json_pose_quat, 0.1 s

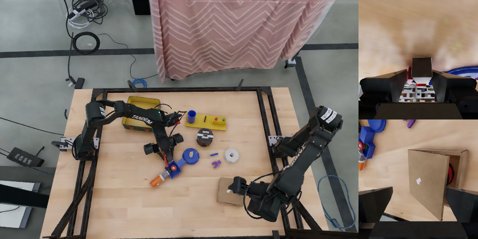R -186 -214 103, 12 56 -82, -18 -80 -57, 78. L -15 79 15, -68 -25 -69, 34 -94 0, 40. Camera -299 27 1019, 43 -1 -90, -2 -100 0
{"right": {"position": [-0.186, -0.214, 0.103], "rotation": [0.297, -0.948, 0.106, -0.030], "gripper": 0.078}, "left": {"position": [-0.015, 0.079, 0.015], "rotation": [0.068, 0.904, 0.160, -0.390], "gripper": 0.040}}

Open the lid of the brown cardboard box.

{"right": {"position": [-0.179, -0.190, 0.139], "rotation": [0.299, -0.947, 0.110, -0.031], "gripper": 0.080}, "left": {"gripper": 0.000}}
